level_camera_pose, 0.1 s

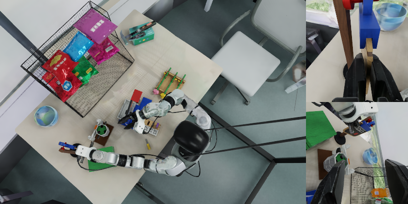R -148 1044 190, -86 34 -38, -48 -79 38, 48. L -405 1158 81, -89 38 25, 27 0 96, 5. Camera 1331, 0 96 28, 100 0 0
R463761297414534462452421538048 L399789270411538525527500596005

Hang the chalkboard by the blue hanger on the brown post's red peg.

L398790269411539525527500596000
